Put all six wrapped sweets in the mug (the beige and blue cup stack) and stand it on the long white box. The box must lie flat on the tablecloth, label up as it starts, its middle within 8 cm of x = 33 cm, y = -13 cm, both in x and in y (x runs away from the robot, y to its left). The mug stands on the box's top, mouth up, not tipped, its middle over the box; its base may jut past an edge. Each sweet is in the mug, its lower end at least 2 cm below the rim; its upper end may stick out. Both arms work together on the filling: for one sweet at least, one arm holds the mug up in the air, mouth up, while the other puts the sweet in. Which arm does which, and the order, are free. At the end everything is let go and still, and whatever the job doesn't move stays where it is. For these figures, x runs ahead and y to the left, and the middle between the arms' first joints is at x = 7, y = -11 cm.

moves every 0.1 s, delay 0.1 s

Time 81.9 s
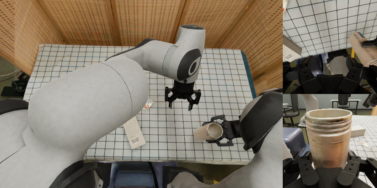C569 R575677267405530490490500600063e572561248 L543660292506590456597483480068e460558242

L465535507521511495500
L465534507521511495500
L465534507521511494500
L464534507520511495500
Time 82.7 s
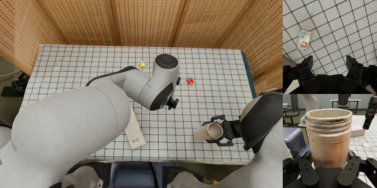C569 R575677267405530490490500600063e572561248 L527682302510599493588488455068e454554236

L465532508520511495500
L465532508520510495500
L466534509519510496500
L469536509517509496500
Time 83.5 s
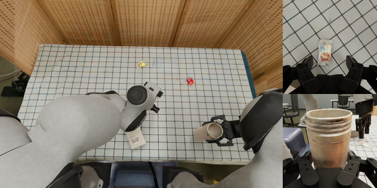C569 R575677267405530490490500600063e572561248 L513699307518596520579498439068e457556241

L493522502505502499500
L495521500503502499500
L497518499
L497513499
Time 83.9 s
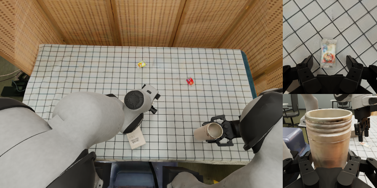C569 R575677267405530490490500600063e572561248 L512705308519596523578500438068e460559244

L498511500
L499511501
L499511501
L499513502
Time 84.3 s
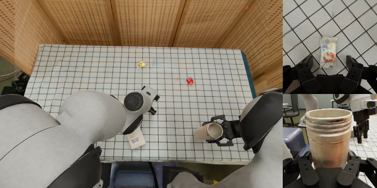C569 R575677267405530490490500600063e572561248 L511707308519596523578500437068e462560246

L499511502
L500508502
L500505502
L500503501
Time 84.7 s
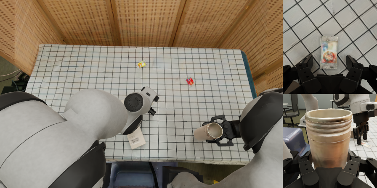C569 R575677267405530490490500600063e572561248 L511709308518596523578500437068e463561248

L500502501
L500502501
L499503500
L499503499
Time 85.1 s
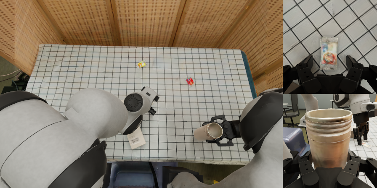C569 R575677267405530490490500600063e572561248 L512710308519595524578500437068e463562249

L499502499
hold
hold
hold
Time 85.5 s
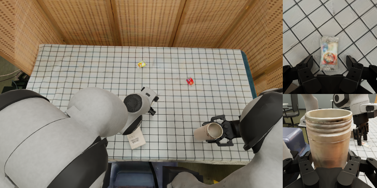C569 R575677267405530490490500600063e572561248 L511710308520595524578500437068e463562249

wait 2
L499498499500500500460
L499498499500500500460
L499498500500500500460
L499498500500500500460
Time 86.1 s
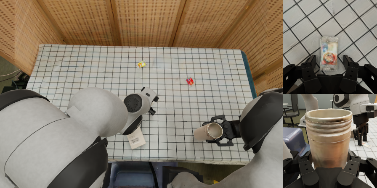C569 R575677267405530490490500600063e572561248 L512710308520595524578500437048e463562249

L498498500500500500460
L497500500500499501461
L498486499499499501464
L500472498498498501465
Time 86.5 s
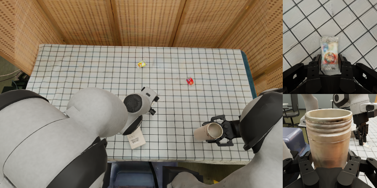C569 R575677267405530490490500600063e572561248 L512710308520595524578500437035e462561248

L509455492491495503466
L518441486484491504490
L528433481479488504490
L537430477477486504490
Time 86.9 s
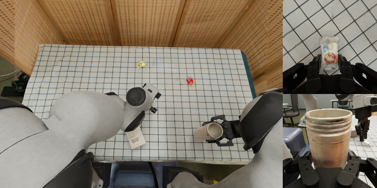C569 R575677267405530490490500600063e572561248 L514699307515598514581496441034e457557241

L540434475476485504490
L540439474475485504490
L540444475474485504490
L541446475473485505490
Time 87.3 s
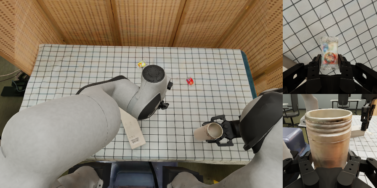C569 R575677267405530490490500600063e572561248 L523680300510599494588488453034e452552233

L542446476473485505490
L544446476473485505490
L546446477473485505490
L547448478472485505490
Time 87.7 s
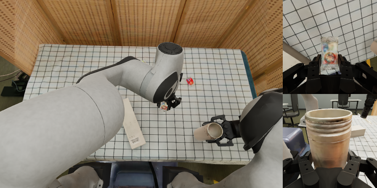C569 R575677267405530490490500600063e572561248 L532663294508596472594483469034e452552233

L547449479472486506490
L548449479472486506490
L547449480472486506490
L547449480472487506490
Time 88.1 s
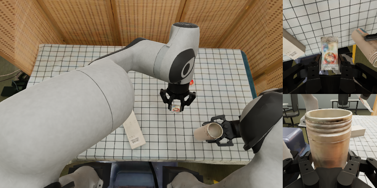C569 R575677267405530490490500600063e572561248 L542648287509586450598483487034e456555238

L546455480473488506490
L546460481474489506490
L547470479475489505490
L549477477475490505490
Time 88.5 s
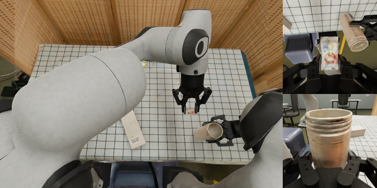C569 R575677267405530490490500600063e572561248 L552637282513573433599486503034e462560245

L550487475476490505490
L549494474477491505490
L537496481483494504490
L533499482485496504490
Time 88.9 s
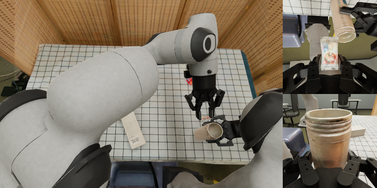C569 R575677267405530490490500600063e572561248 L564637276518560422598491516034e467564250

L530499484486497503490
L530499483487497503490
L525498485489498502490
L523498486491498502490
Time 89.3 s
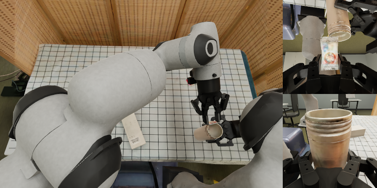C569 R575677267405530490490500600063e572561248 L570639273520553418598495520034e470568253

L521496487492498502490
L521495488492498502490
L521495489493499502490
L520496489493499502490
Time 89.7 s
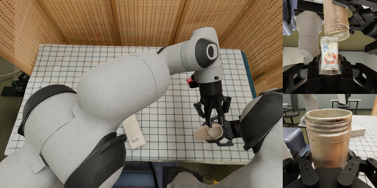C569 R575677267405530490490500600063e572561248 L572640271521550416597497522034e471570254

L520497490494499501490
L520497490494499501490
L518496491494499501490
L516495492495499501490
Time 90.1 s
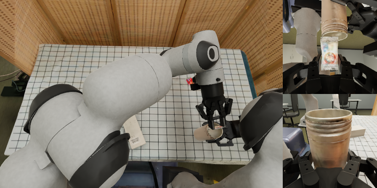C569 R575677267405530490490500600063e572561248 L575641269522547414597498524034e473571255

L515494493496499501490
L513493494497500501490
L513493494
L513493494
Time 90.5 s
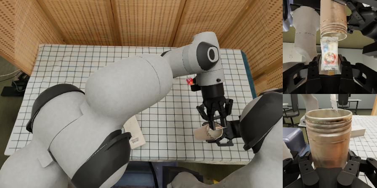C569 R575677267405530490490500600063e572561248 L576641269522546414597499524034e473572255

L511494494
L507497496
L502498498
L498499501
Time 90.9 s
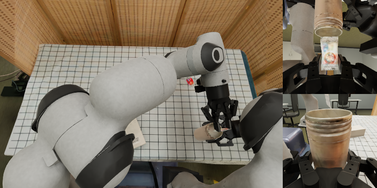C569 R575677267405530490490500600063e572561248 L579640267522545413597500524034e475573255

L496499502
L496499502
L497499502
L497499501
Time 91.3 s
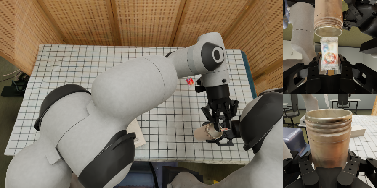C569 R575677267405530490490500600063e572561248 L579640267521544413597500524034e475574256

L498499500
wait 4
L499505498
L499511498
L499516498
L500521498
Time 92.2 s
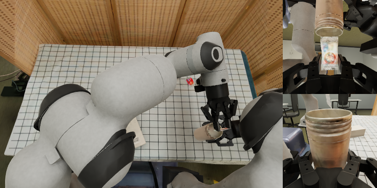C569 R575677267405530490490500600063e572561248 L578641267521544412597501524034e475574256

L500524499
L501526500
L502527501
L503528502503499498490
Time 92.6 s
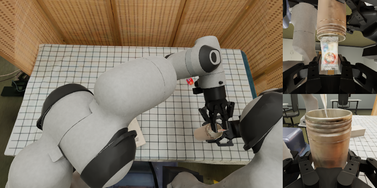C569 R575677267405530490490500600063e572561248 L578645267520542412597502523034e476575257

L503523502503499498490
L502517502503500498490
L502512501503500498534
L502509501503500498534
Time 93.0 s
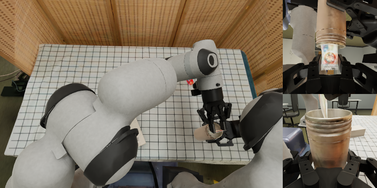C569 R575677267405530490490500600063e572561248 L578648267521542412597502524034e476576258

L502508502503500498534
L502507502503500498528
L502494503504500499519
L501480504504500500511
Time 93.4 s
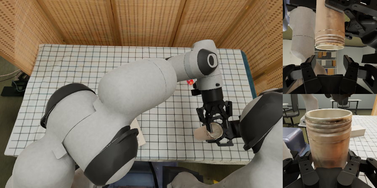C569 R575677267405530490490500600063e572561248 L578649267521542412597500524065e476576258

L501477517509499502500
L500476529513499504500
L498483541517499507500
L498490547519498508500
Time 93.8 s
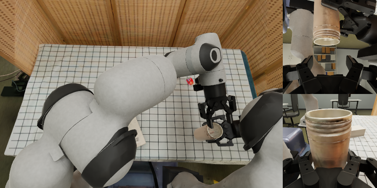C569 R575677267405530490490500600063e572561248 L579643274522550416597498525068e476575257

L499498549519498509500
L501504548520498509500
L504512548520498509500
L507519548521498509500
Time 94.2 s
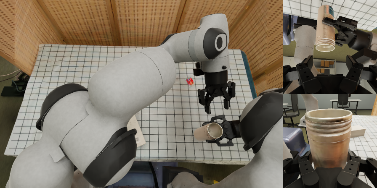C569 R575677267405530490490500600063e572561248 L577642286520565426597499526068e476576257

L508526547521498509500
L508530546520498509500
L508533543520497509500
L507535542520497509500
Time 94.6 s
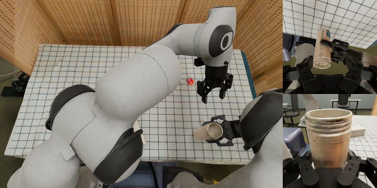C569 R575677267405530490490500600063e572561248 L578649300515581443596501527068e480579258

L506536540520497508500
L506537539520497508500
L505537539520497508500
L504536539520497508500
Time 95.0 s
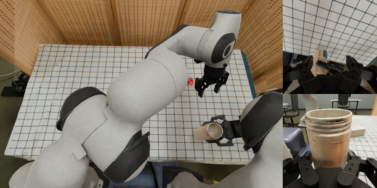C569 R575677267405530490490500600063e572561248 L578660310511591459596502528068e483582257

L504536539520497507500
L504536538520497507500
L504536538520496507500
L503537538520496507500
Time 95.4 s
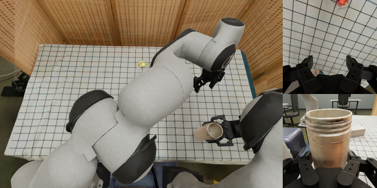C569 R575677267405530490490500600063e572561248 L579670320506597477595502530068e487586256

L502537538520496507500
L502537538520497507500
L501536538520497507500
L502536538521497507500
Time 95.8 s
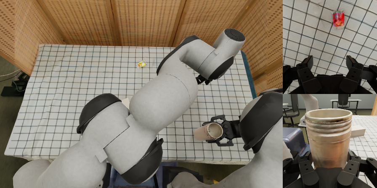C569 R575677267405530490490500600063e572561248 L579681330500600495595502532068e491591255

L502536538521497507500
L503536538521497507500
L504537537520497506500
L505536536518497505500
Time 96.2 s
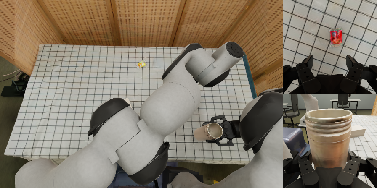C569 R575677267405530490490500600063e572561248 L579692338493599514594502533068e496597254

L505527528514497504500
L505525524511497503500
L505522521510498502500
L505519519509498501500
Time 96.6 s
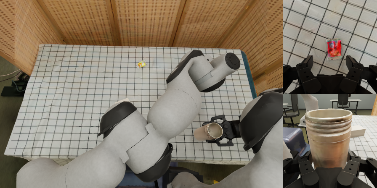C569 R575677267405530490490500600063e572561248 L579700344489597523594502535068e499604254

L505519515507498501500
L504517512506498500500
L504515510505498500500
L504510509505498500500
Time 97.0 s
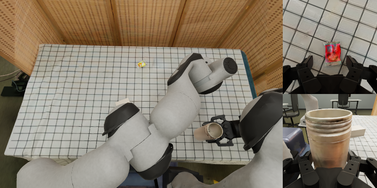C569 R575677267405530490490500600063e572561248 L579706345489596526594502535068e500608255

L504508509504499500500
L504508509504499500500
L503509509504499500500
L503510509504498500500
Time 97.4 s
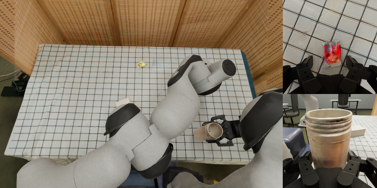C569 R575677267405530490490500600063e572561248 L579708345489596526594502535068e500610255

L503509509504498499500
L503506508504498499500
L503503508504499499500
L502501508503499500500
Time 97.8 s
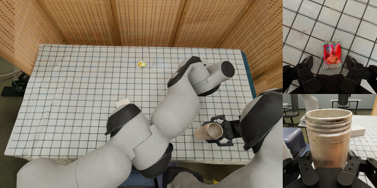C569 R575677267405530490490500600063e572561248 L580710346489596526594501535068e501612255

L502501508503498500500
L502501508503498500500
L501501506503499500500
L501502504
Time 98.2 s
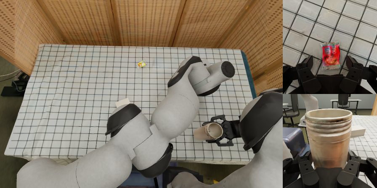C569 R575677267405530490490500600063e572561248 L580710347489595528593501536068e501612255

L501501503
hold
hold
hold
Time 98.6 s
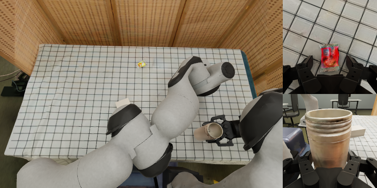C569 R575677267405530490490500600063e572561248 L580710348489595529593500536068e501613256

hold
hold
hold
L499500499499500500460
L499500499499500500460
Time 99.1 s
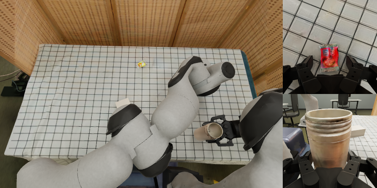C569 R575677267405530490490500600063e572561248 L580710348489595529593500536065e501613256

L499500499499500500460
L499500499499500500460
L499501499499500500460
L497502498499499500460
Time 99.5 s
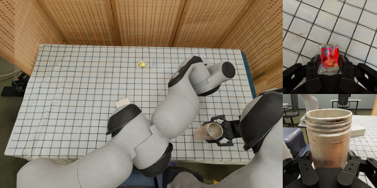C569 R575677267405530490490500600063e572561248 L581710348489595530593499536039e501613256

L497488496498500500461
L497474494497500500462
L497455482490500497462
L497438468483501496490
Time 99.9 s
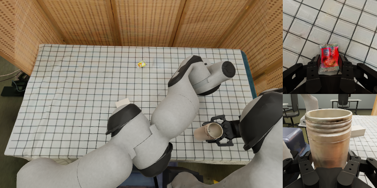C569 R575677267405530490490500600063e572561248 L581707348490595530593499536038e500611256

L497428454475502493490
L496425445471504492490
L495445454477504493490
L495449452477504493490
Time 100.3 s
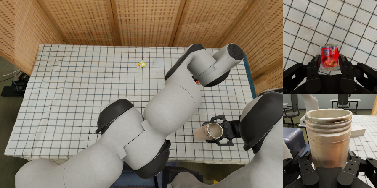C569 R575677267405530490490500600063e572561248 L581688340496599510593501536038e496600256

L495451448476504493490
L497446441472505492490
L497438440471505490490
L497432441470505489490
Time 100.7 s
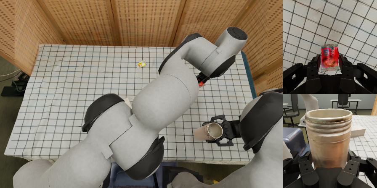C569 R575677267405530490490500600063e572561248 L580674328502599487594503535038e490591257

L498430442471505489490
L498430442471505489490
L500430443471506489490
L501434444472506489490
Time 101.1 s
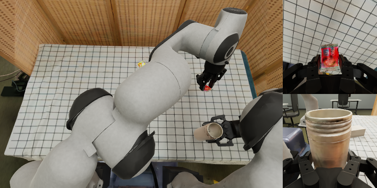C569 R575677267405530490490500600063e572561248 L579656313510591460594504533038e484585259

L502437447473505489490
L502447449475505490490
L501454451477505490490
L501465448478504491490
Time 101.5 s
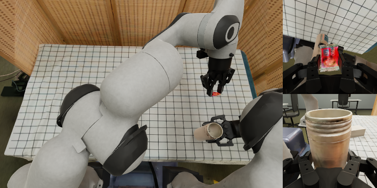C569 R575677267405530490490500600063e572561248 L579641301516578439596503529037e481583260

L500472445478504491490
L498483441479504492490
L496491439480504492490
L494494452485504494490
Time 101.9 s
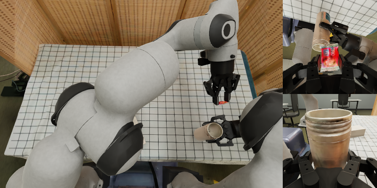C569 R575677267405530490490500600063e572561248 L580637289519564425596503527037e479581260

L494498456488503494490
L494498461490502494490
L495499463490501494490
L497498469493501494490
